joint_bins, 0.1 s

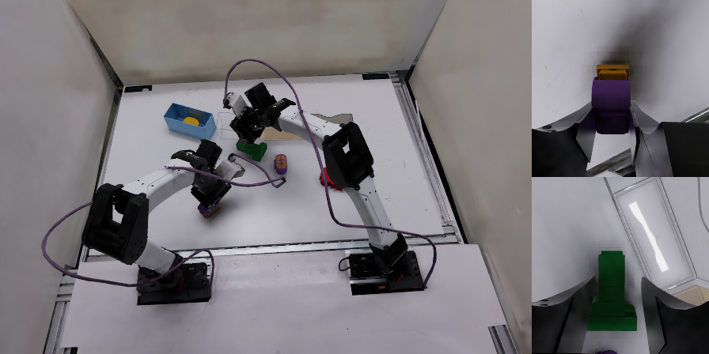R joints 36 137 116 -28 -17 -19, 454 82 75, 33 61 -72, 88 -47 1, 47. L joints -25 86 48 -43 4 22, 216 204 48, 12 -13 -98, -74 -67 0, 32. Camera -191 27 936, 48 -1 -88, -5 -100 -2

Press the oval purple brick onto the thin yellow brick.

129 128 127 129 128 128 139 128 128 128 128 128 128 163
